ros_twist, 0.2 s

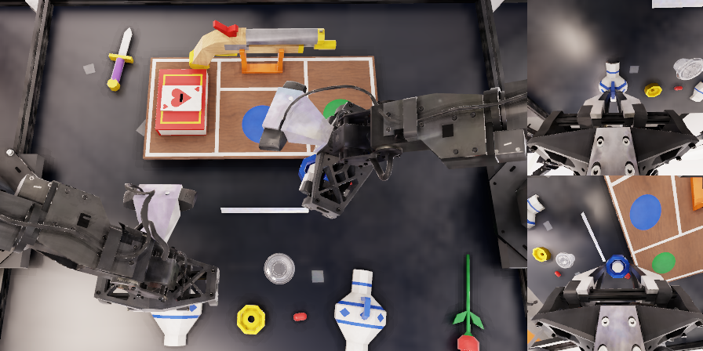R 49 -80 82, 6 24 -97, 93 -36 -3, 48. L -133 138 54, -18 0 -98, -2 -100 0, 8. Camera -131 -2 693, 27 1 -96, 0 -100 -1

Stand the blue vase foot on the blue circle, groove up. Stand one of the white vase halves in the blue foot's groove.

right_twist: {linear: {x: 0.170, y: 0.156, z: -0.016}, angular: {x: 0.00, y: -0.01, z: -0.79}}
right_gripper: {position: 0.035}
left_twist: {linear: {x: 0.000, y: 0.000, z: 0.000}, angular: {x: 0.00, y: 0.00, z: 0.00}}
left_gripper: {position: 0.000}
